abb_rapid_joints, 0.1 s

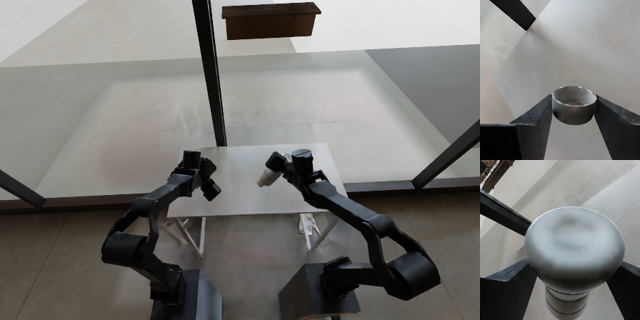R joints 18 78 42 4 4 47, 385 -137 204, 82 19 -53, -20 -78 -60, 55. L joints -11 92 50 -8 0 40, 400 174 131, 63 -12 -77, -63 -65 -42, 34. Camera -95 23 845, 63 0 -78, -4 -100 -3
T_ROB_R: MoveAbsJ [17.6,78.3,41.7,4.2,3.8,47.3], vmax, fine, tool0;
T_ROB_R: g_MoveTo 54.9;
T_ROB_L: MoveAbsJ [-11.1,92.3,50.5,-8.3,-0.3,40.5], vmax, fine, tool0;
T_ROB_L: g_MoveTo 34.2;

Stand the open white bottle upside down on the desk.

T_ROB_R: MoveAbsJ [16.3,78.7,40.0,7.1,3.4,38.8], vmax, fine, tool0;
T_ROB_R: g_MoveTo 44.0;
T_ROB_L: MoveAbsJ [-10.9,92.3,44.4,2.2,0.0,34.1], vmax, fine, tool0;
T_ROB_L: g_MoveTo 23.9;
